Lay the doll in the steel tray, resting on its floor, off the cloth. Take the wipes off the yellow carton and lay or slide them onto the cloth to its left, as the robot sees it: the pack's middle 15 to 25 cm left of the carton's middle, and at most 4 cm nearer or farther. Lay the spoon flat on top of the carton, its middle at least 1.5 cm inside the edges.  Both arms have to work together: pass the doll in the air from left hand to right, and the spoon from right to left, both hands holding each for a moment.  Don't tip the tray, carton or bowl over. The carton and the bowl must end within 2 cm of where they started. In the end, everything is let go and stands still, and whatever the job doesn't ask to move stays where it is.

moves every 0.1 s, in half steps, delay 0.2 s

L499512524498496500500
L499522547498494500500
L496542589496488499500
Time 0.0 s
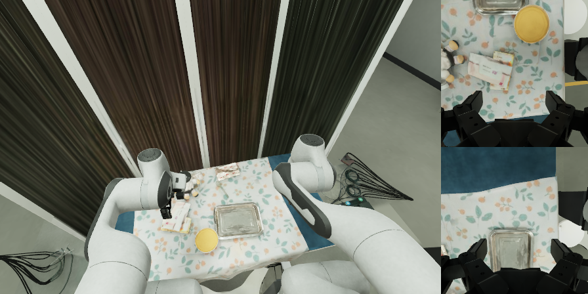C548 R570703357500600499508499400085e579617240 L445703345498600498506498400085e454616231

L493562621493482496500
L492576645491478496500
L492586660487476495500
L492590666487476495500
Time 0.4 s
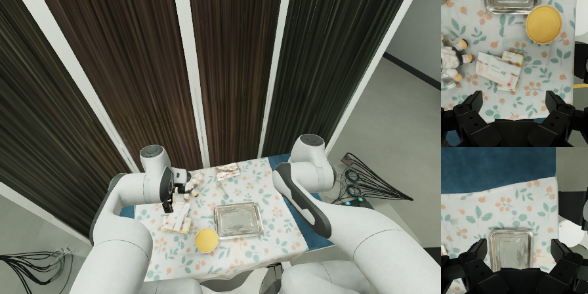C548 R570703357500600499508499400085e579617240 L444709359498600498512499401085e453612246

L492588668487476495500
L494588668487476495500
L494586668489476496500
L494584668489474496500
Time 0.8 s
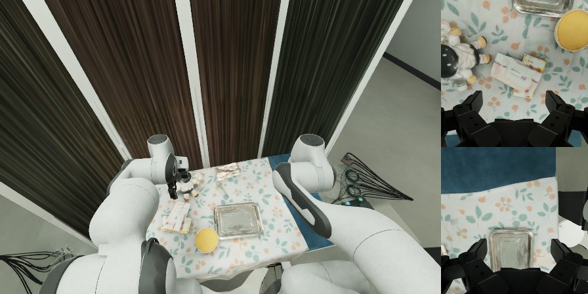C548 R570703357500600499508499400085e579617240 L442720380500600494522494403085e451610274

L496584669491474496500
L496584667491474494500
L496586667491476494500
L496576646491478494500
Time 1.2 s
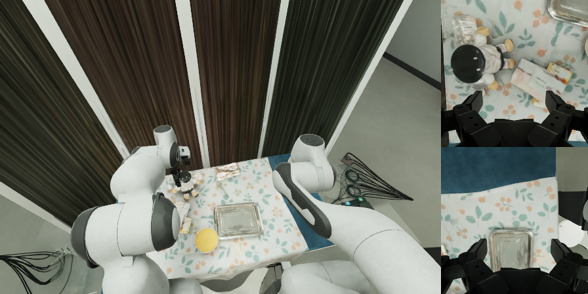C548 R570703357500600499508499400085e579617240 L441728399502600491531491405085e449616296

L497566624489480496500
L500546582491486496500
L500526549493490496500
L503512523493492496500
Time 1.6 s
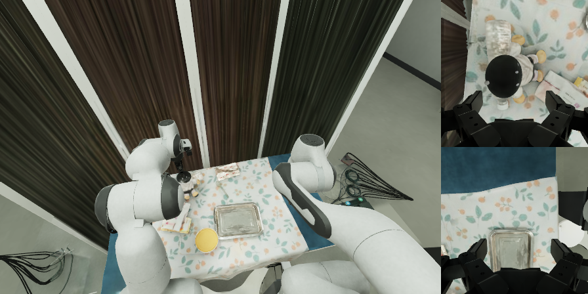C548 R570703357500600499508499400085e579617240 L440738417503599490538489408085e447625313

L505502507495494497500
L504500501495494497500
L504502501496496497500
L502506500
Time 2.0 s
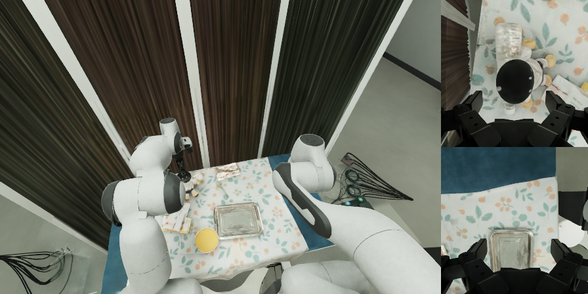C548 R570703357500600499508499400085e579617240 L440739420504599488540488409085e447629318

L502508500
L502506500
hold
hold
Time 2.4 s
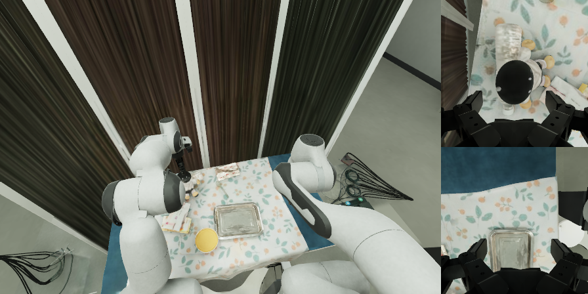C548 R570703357500600499508499400085e579617240 L440740420505599487541486410085e447629318

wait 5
L499512496
L497526493500500498500
L496550489
L497570487
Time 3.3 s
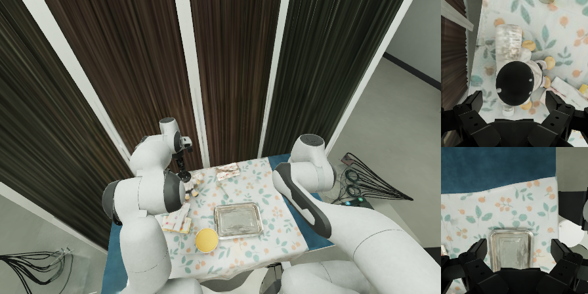C548 R570703357500600499508499400085e579617240 L441740421505599487541486410085e446630319

L500584488
L504588491
L506582491504504499500
L506574493504504499500
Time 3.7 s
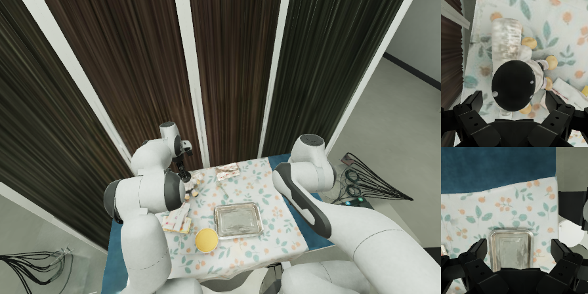C548 R570703357500600499508499400085e579617240 L440751418506599485542484411085e446632322

L503556496506504499500
L502542498506504499500
L500524500506504499500
L500514500506504499500
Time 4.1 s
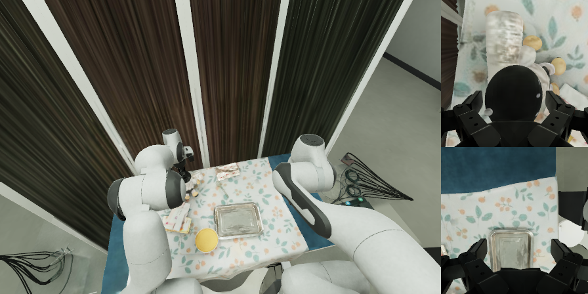C548 R570703357500600499508499400085e579617240 L441758417506599484541483411085e446635324

L500508500506504499460
L500506500506504499460
L500506500506504499460
L500506500506504499460
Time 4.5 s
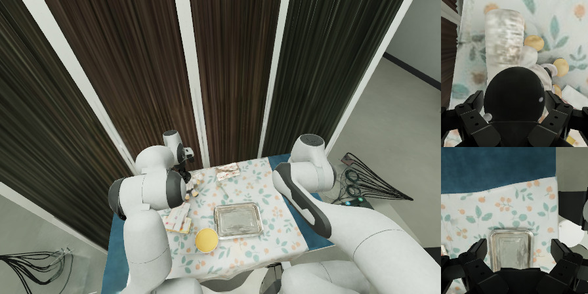C548 R570703357500600499508499400085e579617240 L441759417506599484542483411074e446635325

L499506496504504499460
L499506494504504499460
L502504492502502500460
L501498494500502500460
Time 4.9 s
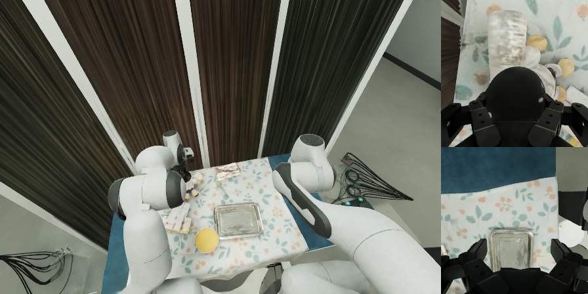C548 R570703357500600499508499400085e579617240 L441760418506599487540485410054e446635324

L501472494500500500460
L501452494500500500460
R476502509501504504500 L504420493500500500460
R451504519501508506500 L504392489
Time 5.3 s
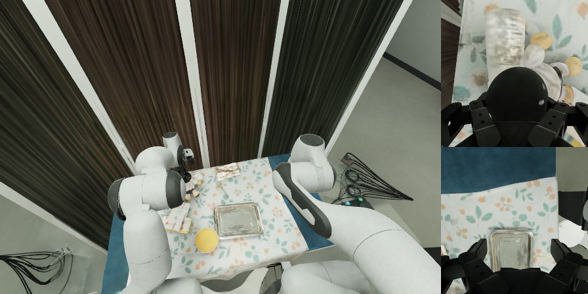C548 R570703357500600499508499400085e579617240 L441759418506599488540486409053e446634323

R409508536501516513500 L517376475493492496490
R373514549500520518500 L530370463489484494490
R351518561500524520500 L553398450482466488490
R343522566498526522500 L570430439477450483490
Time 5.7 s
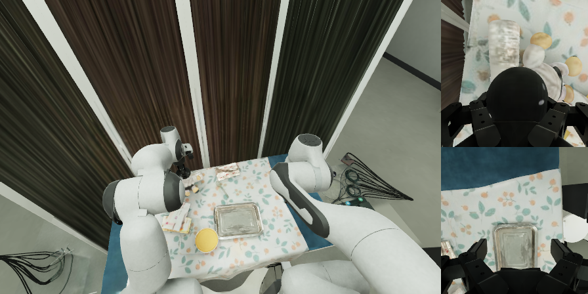C548 R558703361493600503501503400085e579615244 L444743416510599488542485411053e447628317

R341524569498528522500 L584460431471440480490
R343524570498528522500 L588478430470436477490
R343524570498528522500 L590484431468434479490
R343522570497526524500 L589480433468434479490
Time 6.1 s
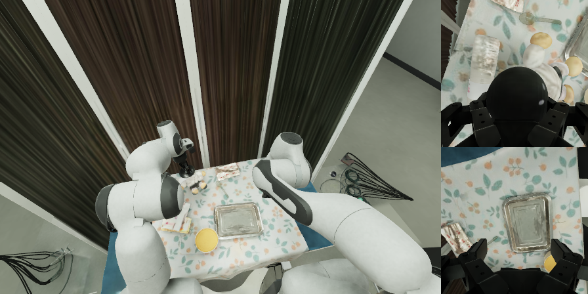C548 R539705369485599506489504401085e578612253 L454736409523596483559472424053e447624311

R341522569497526524500 L589476433468434479490
R340522571497528524500 L589472433470434477490
R360522563496524520500 L578472439473442482490
R378522555496520518500 L564472446477450485490
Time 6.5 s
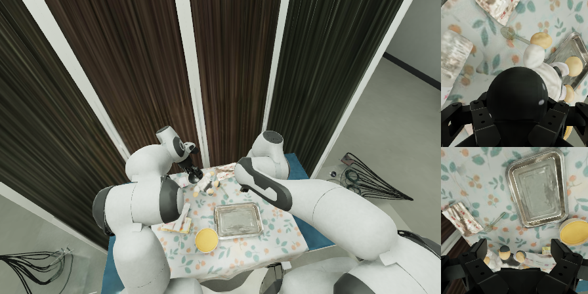C548 R517706377475596510476504403085e574610265 L467736401542589481574455451053e448621308

R419518538495514513500 L540476465483466492490
R450514526496508509500 L522482482490480498490
R474510517497506505500 L509486496494488501490
R483506511497504504500 L507490504496492501490
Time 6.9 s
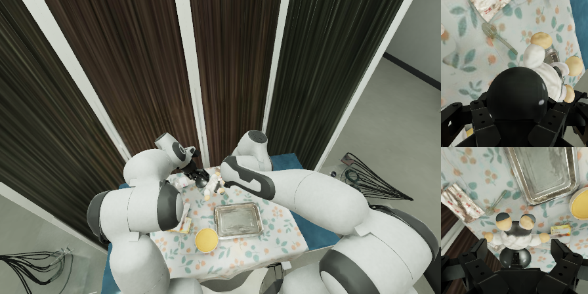C548 R504708383470595511469501405085e571609274 L475733394551584482578446469053e449618303

R484504507 L507492506496494501490
R487504505 L505492505498494502490
R487506503 L505492505
R489506502 L505492505
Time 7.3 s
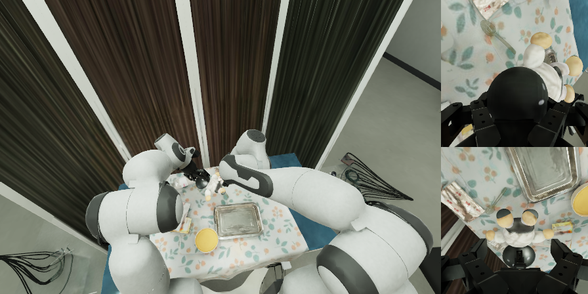C548 R504708384469594511468501405085e571609276 L475733393552584482579445471053e449618302

R492504500 L503494505
R496502501 L503498505
L501500504
L499502504
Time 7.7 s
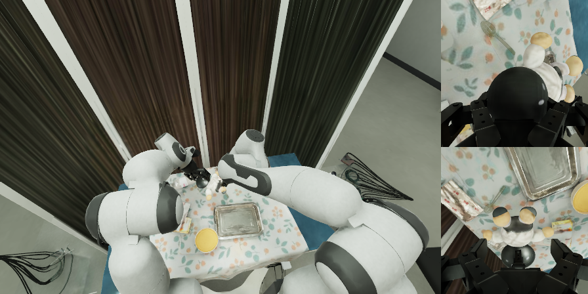C548 R502709384468594511467500406085e570609277 L476732393551584482579446473053e449618302

L497502504
L497502504
L497502504
L497502504
L497502504
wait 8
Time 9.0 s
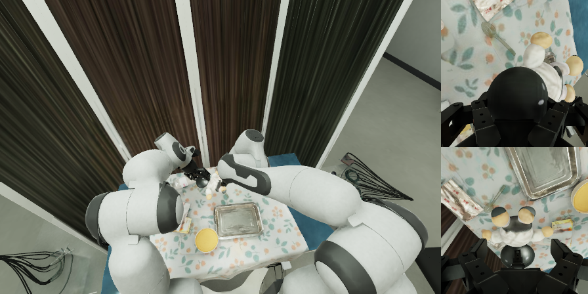C548 R502709384468594511467500406085e570609278 L475732394551584483579446473053e449618302

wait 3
R491514502502496492500
R482530509501494484500
R469558514501492478500
R458582524501492474500
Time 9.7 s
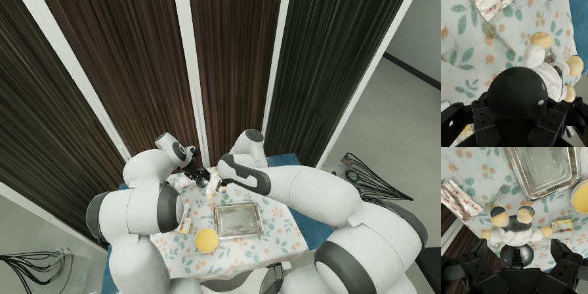C548 R502710384470595511468501405085e569609279 L475732394551584482579446473053e449618302

R459598528500494480500
R465606532499496487500
R474602529497498493500
R478592528
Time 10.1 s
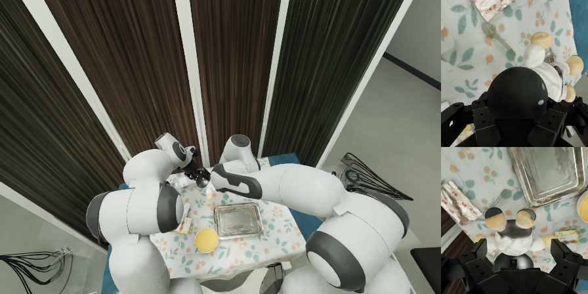C548 R497720385479597511471505404085e566610286 L475732394551584482579446473053e449618302

R481570523
R484552519
R487532514
R489518512
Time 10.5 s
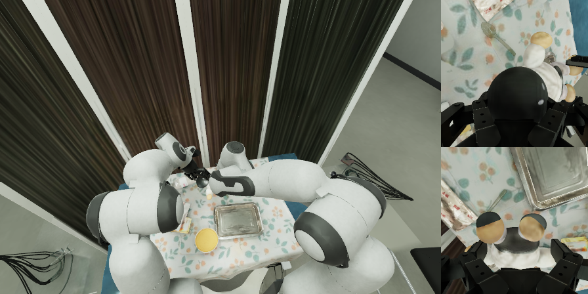C548 R495731387480597510471504404085e564612295 L475732394551584482579446472053e449618302

R492510511500498498460
R492508509500498498460
R492508509501498496460
R495510505498498498460
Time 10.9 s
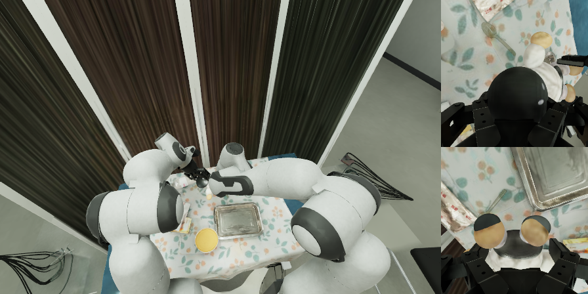C548 R494732388480597510471504404071e563613297 L475732394551584482579446472053e449618302

R496512501498498498460 L504498499
R498514500498500500460 L508496500
R498512500498500500460 L508494500
R498510500498500500460 L508492500
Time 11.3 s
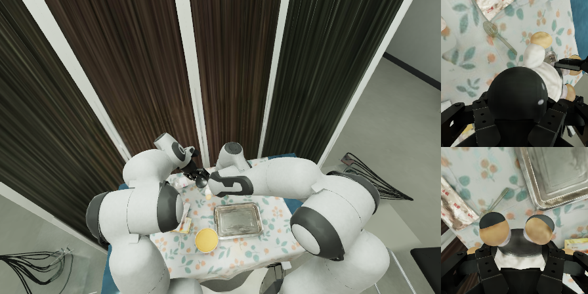C548 R494732389481597511472505404057e563613298 L474733394551584482579446473053e449618302

R498508500 L508492500
R498508500 L508492500
R498508500 L508492500
R498508500 L508492500
R498508500 L508492500
R498508498 L509492498
R498508498 L509492498
R496508497 L507494497
R496508497 L507494497
R496508497 L507494495
R496508497 L505494495
R495508497 L505494495498500500533
R495508497 L505492495498500500533
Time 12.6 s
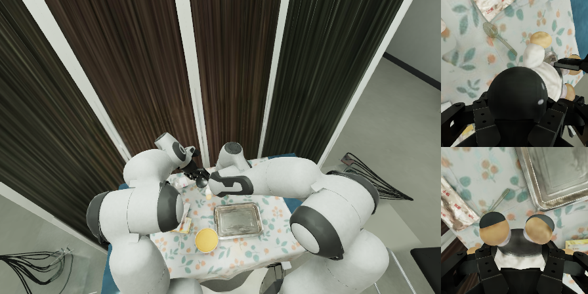C548 R494732389481598511472506404057e563613298 L475733394551584482579446472052e449618302

R495508497 L505494495498500500533
R495506497 L500496498498498500526
R494498499 L481484504498496500518
R496494497 L461470510498496500510
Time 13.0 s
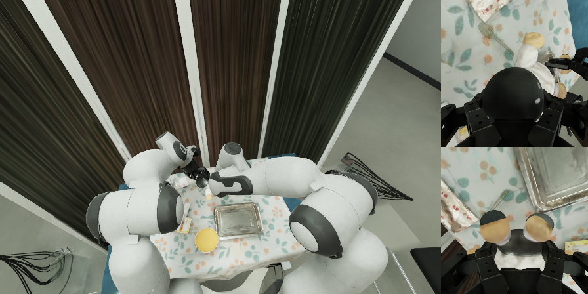C548 R494734389481598510472504404057e563613299 L477730394551584482579445471080e449617301

R500494498 L429442516498496500466
R505494497 L400418518498496498465
R526502483499496496490 L372452498494496491468
R545510469498490491490 L354498474489496485477
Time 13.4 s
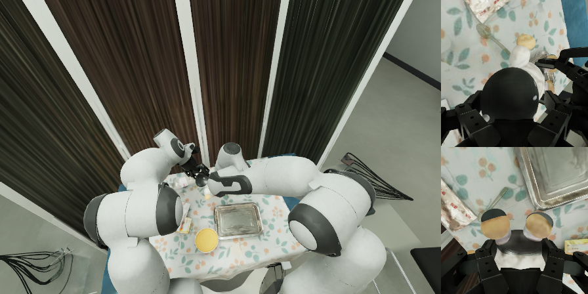C548 R493734389481598510472504404057e562614300 L473723395553582482578443472074e448617300

R581522443497480483490 L347554452486496481485
R612528423497472475490 L347592442482498476493
R637528410496468471490 L355610439483498472500
R649526402496468469490 L363614441484498470500
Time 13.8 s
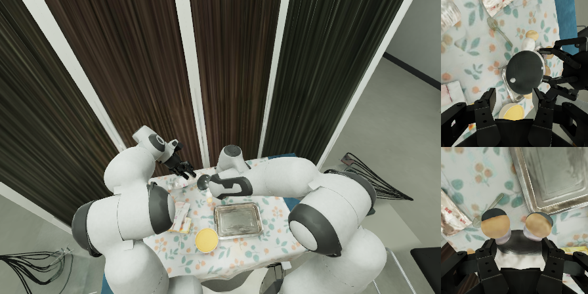C548 R498739383485599506479503402057e563613298 L454719390561577479574436479050e443617300

R653524403498466469490 L367612444484498468500
R651526402498466471490 L364606445486498469500
R636536414497470473490 L367606450486496469500
R622546423499474477490 L369610451486496469500
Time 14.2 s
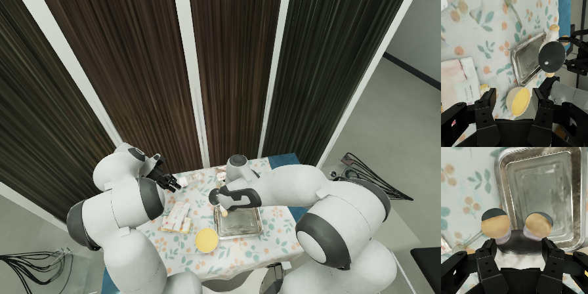C548 R518747369500600501497501400057e565611291 L435733378573563474562423488050e432624308

R588560449499482484490 L400624459487498473500
R559570469502488490490 L429636467489500475500
R537572489503494496490 L463630480491502482500
R521574498 L486616489495502487500
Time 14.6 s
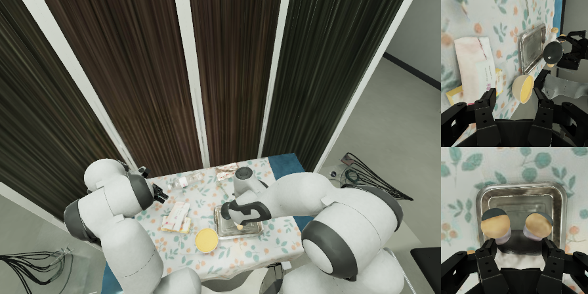C548 R529755361509600501507500400057e566611291 L422745372581551472552415495050e423634315

R514560503 L491584496498502491500
R511546504 L488556498
R511526506 L482538498
R510512510 L478530496
